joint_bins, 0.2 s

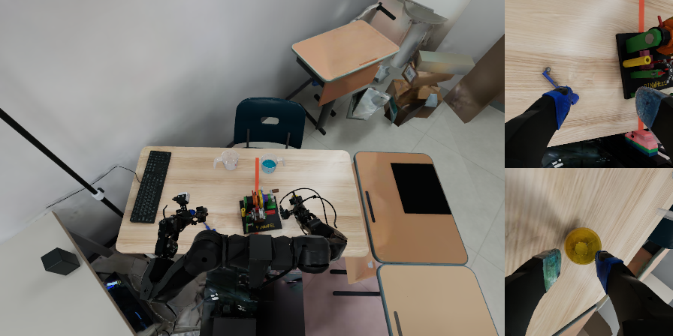R joints 23 35 -63 61 -43 8 -16, 352 -194 36, 70 6 -71, 65 38 66, 29. L joints 44 -47 -33 118 -79 -2 53, 219 242 210, 57 -34 -75, -1 -91 41, 54. Camera -172 31 1268, 50 0 -87, 3 -100 2

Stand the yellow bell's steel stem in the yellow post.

131 122 127 116 127 125 132 80 128 128 128 128 128 128 128 151
